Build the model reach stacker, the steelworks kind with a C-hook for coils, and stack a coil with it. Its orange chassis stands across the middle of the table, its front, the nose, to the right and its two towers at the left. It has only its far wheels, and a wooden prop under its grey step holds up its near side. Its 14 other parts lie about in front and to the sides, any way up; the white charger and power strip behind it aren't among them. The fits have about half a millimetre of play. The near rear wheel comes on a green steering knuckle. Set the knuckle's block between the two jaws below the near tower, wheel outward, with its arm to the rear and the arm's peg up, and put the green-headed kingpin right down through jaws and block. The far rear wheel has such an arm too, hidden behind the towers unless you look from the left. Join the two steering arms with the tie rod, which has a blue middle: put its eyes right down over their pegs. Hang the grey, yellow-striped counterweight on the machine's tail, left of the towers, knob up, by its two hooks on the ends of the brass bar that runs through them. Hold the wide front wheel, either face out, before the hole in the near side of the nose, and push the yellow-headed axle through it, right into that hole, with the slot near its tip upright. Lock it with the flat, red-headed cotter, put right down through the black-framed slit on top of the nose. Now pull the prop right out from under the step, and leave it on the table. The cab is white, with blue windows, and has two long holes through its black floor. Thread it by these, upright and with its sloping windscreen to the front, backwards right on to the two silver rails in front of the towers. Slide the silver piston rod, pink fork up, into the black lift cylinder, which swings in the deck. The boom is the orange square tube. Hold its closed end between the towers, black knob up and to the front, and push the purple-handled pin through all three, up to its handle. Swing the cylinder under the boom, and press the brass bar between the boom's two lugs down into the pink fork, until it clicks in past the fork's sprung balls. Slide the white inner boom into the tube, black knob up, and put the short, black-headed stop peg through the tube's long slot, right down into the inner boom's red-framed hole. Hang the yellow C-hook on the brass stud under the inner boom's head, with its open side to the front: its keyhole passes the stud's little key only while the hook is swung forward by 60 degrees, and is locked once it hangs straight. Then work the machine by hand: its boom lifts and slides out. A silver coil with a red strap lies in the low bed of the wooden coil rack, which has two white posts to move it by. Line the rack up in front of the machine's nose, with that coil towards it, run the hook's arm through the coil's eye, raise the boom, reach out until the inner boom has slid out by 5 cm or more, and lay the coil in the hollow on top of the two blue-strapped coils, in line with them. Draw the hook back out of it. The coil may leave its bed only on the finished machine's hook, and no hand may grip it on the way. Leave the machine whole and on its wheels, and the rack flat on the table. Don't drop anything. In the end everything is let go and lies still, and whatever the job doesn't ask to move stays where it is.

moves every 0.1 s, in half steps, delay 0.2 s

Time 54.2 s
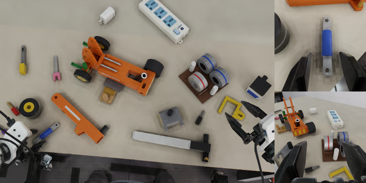C571 R558695304440520577579500562048e573683225 L431730294554571545566499425039e416662248

L507498505
L507498505504502497461
L507498505504502497461
L507496505504502497475
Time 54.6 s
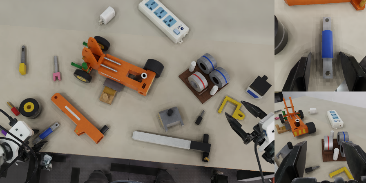C571 R558695304440520577579500562048e573683225 L431731294553572545566499425032e415663248

L507496503502502498487
L505498503502502498487
L504500501500500500487
hold
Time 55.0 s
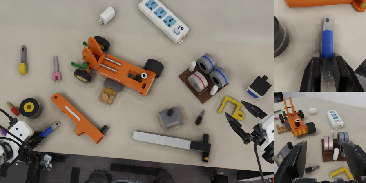C571 R558695304440520577579500562048e573683225 L432731295554571546566499425014e415664248

hold
hold
hold
L498486500
